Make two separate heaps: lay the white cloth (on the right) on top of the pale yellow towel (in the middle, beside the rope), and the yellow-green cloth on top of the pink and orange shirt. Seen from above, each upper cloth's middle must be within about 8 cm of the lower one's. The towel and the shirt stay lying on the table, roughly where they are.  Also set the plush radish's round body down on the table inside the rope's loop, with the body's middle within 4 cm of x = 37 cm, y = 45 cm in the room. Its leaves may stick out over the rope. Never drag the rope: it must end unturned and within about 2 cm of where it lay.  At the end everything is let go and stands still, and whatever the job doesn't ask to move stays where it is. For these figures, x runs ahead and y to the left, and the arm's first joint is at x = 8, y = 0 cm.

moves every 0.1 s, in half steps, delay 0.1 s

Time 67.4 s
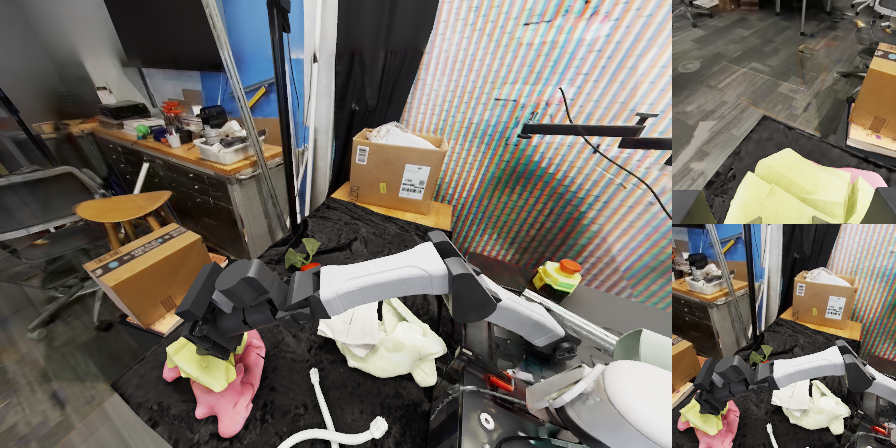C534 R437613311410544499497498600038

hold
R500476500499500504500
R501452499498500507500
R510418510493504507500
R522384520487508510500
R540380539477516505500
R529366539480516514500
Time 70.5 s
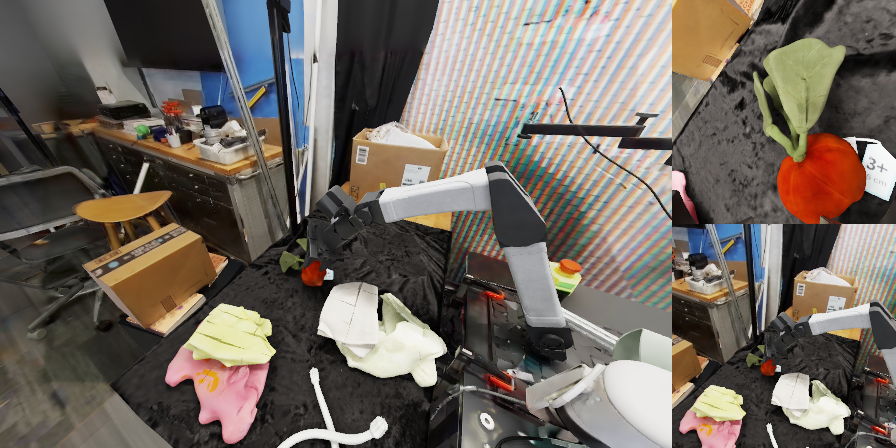C534 R487615366444579524582549528051

R506424530494524525500
R504418530497520525500
R501414530499518528500
R499414528501516527500
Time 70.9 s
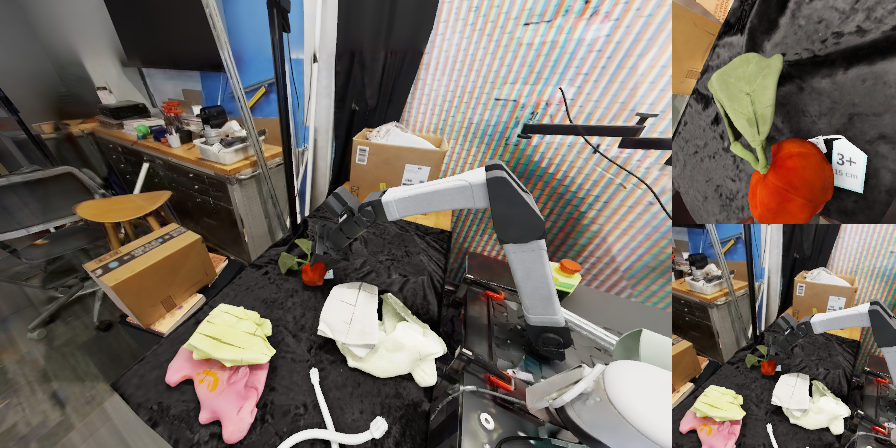C534 R491617369448582525586550515051

R494412520504512527500
R488410520505510528500
R490412521505510528500
R494414523505510526500
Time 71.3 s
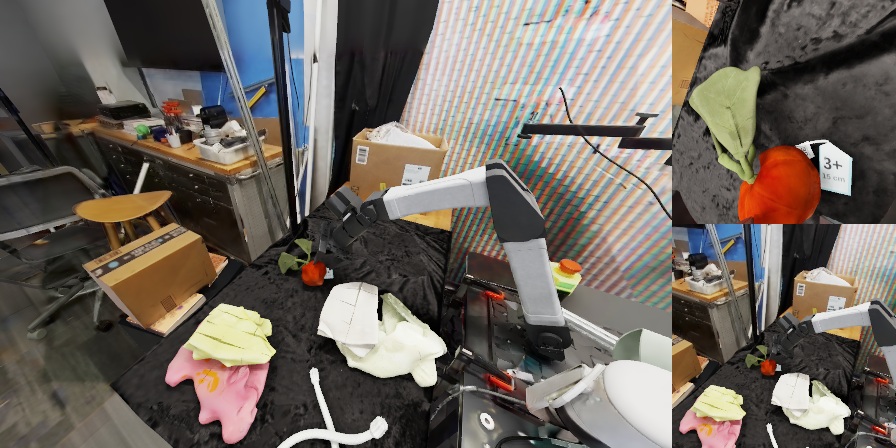C534 R493618371450583525586550508051

R497414525505512526500
R493412521507508527500
R488412517509506527500
R486412514509504527500
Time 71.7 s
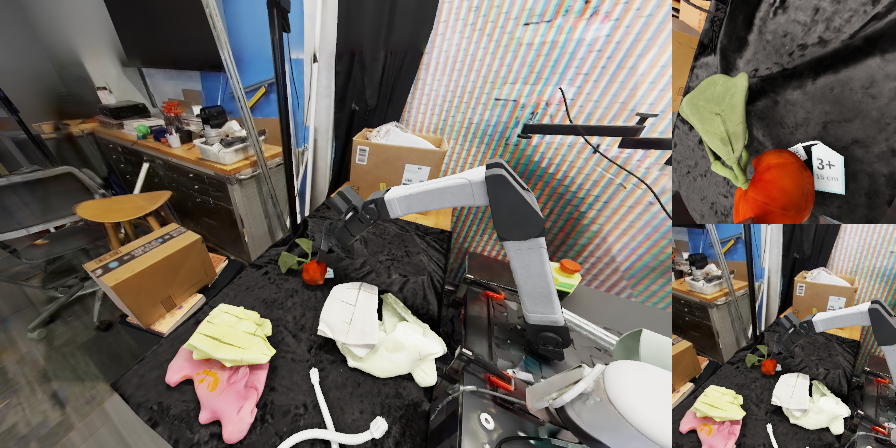C534 R495619373451583526587550503051

R484412512509502527500
R481410512509502527500
R483410514511502526500
R480414514511502526500
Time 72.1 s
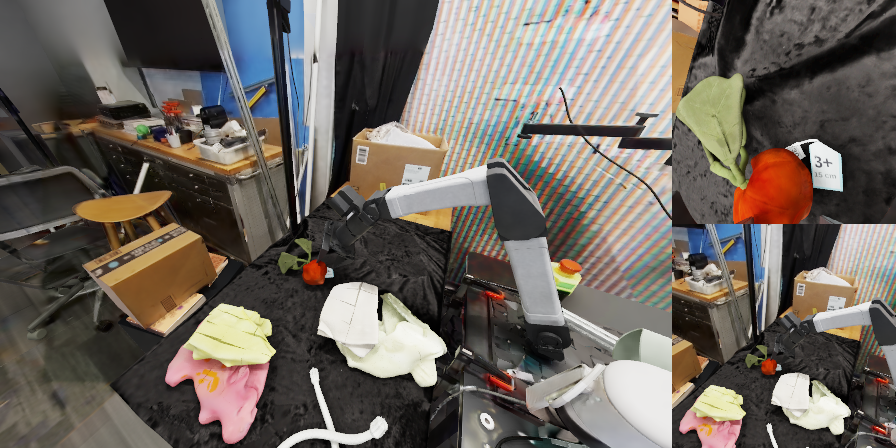C534 R495618373451583526586550502051

R479424512511502523500
R480444511510500519500
R484468507507500513500
R493492504503500506500
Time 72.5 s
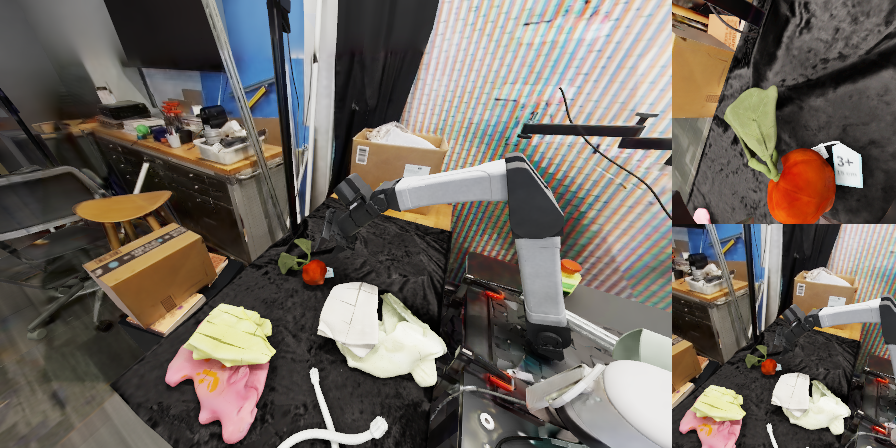C534 R494608374444577529581558504051

R499504501
R501506499
R500504500
R500504500
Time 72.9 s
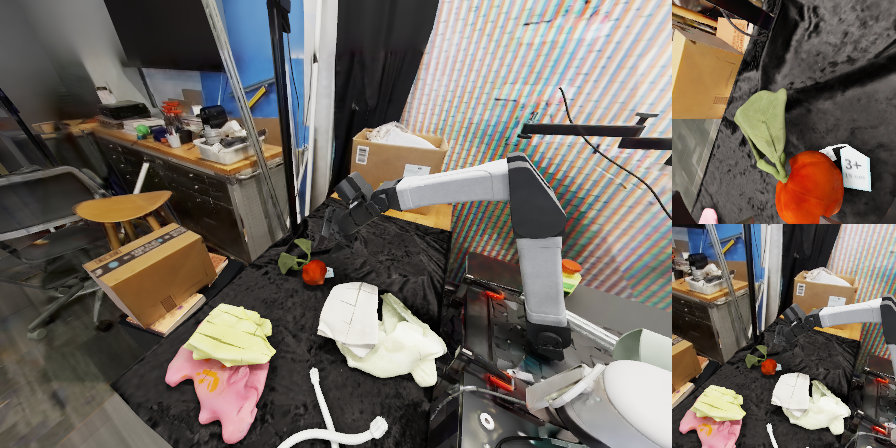C534 R493607375442576530580560504051

R500504500
R500504500
R500504500
R500504500
R500504500
R500504500
R500504500
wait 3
R500504503501492499500
R498504507503486497500
R496504513506474494500
R493506518509464495500
R490512521510458493500
R493524515510454490500
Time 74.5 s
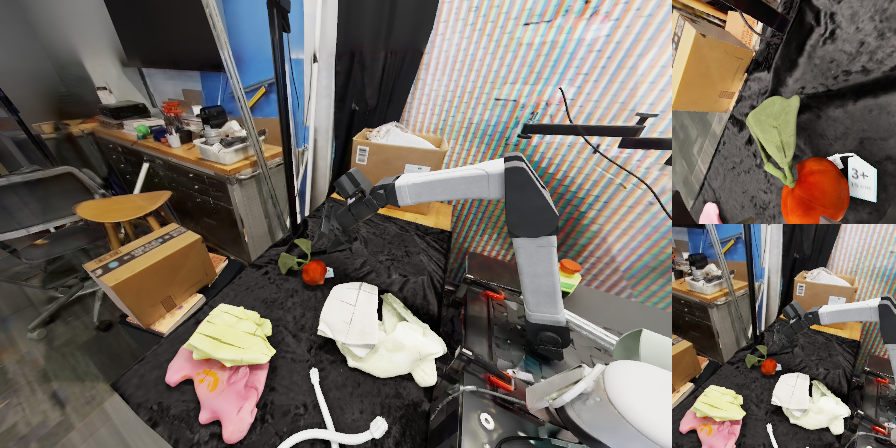C534 R491605377438574527579561513051

R483548511506462489500
R473560509503472489500
R476560504502480490500
R479556501500486492500
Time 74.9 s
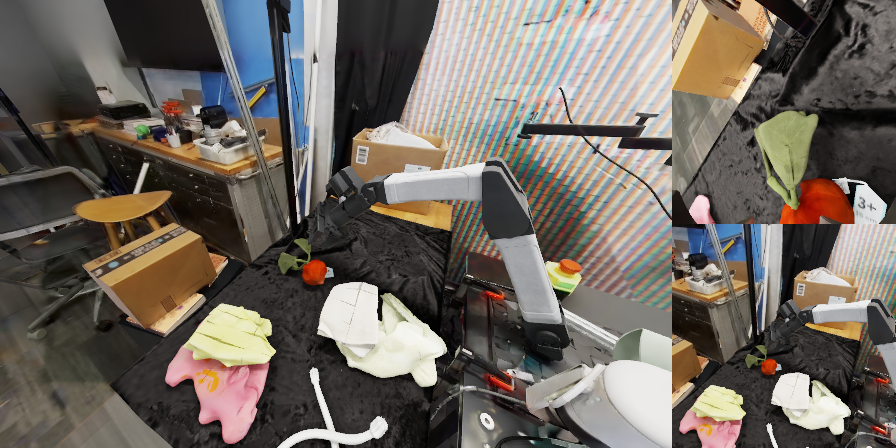C534 R488609381436574521576559526051

R482546498499488493500
R476536501501490496500
R479532498501492496500
R483532497501492496500
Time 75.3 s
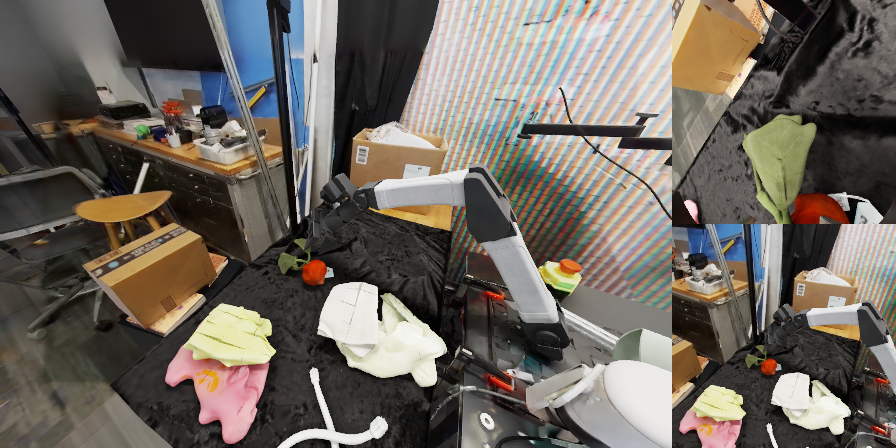C534 R485614383437575519577558527051

R484532498501494496500
R482530498501494496500
R480530500501494496500
R479528498503494497500
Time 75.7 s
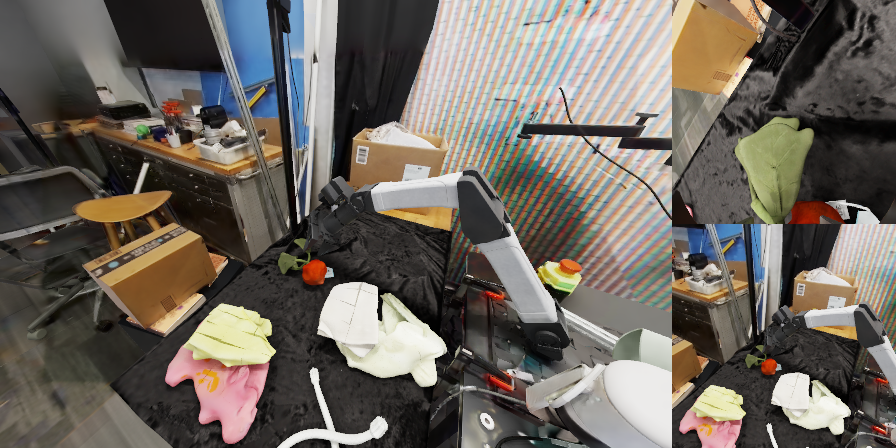C534 R484617383437575519577558527051

R482526495501494496500
R487524493501494496500
R487520493501494496500
R490520490501494496500
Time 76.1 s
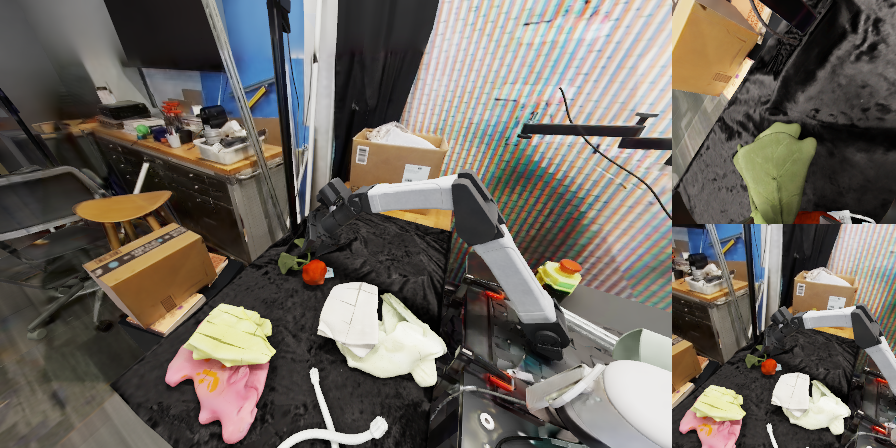C534 R483618384437575519577558527051

R490518490501494496500
R490520490501494496500
R493518490501494496500
R499514490501494496500
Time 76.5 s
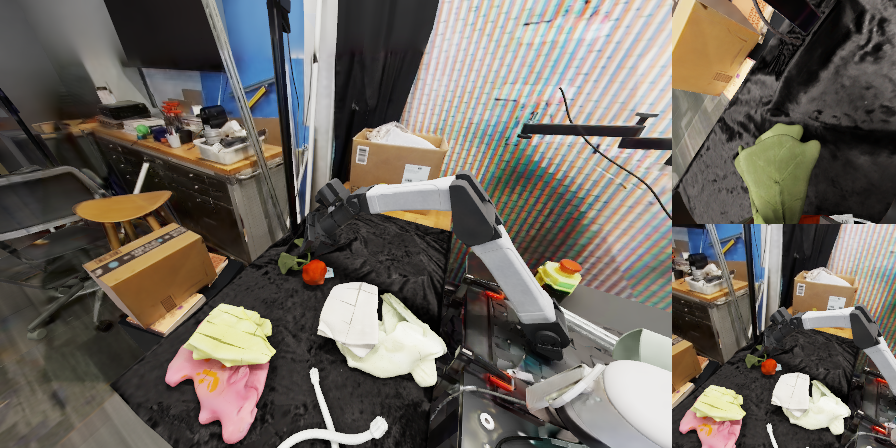C534 R481619384437575519577557528051

R502508493
hold
hold
hold
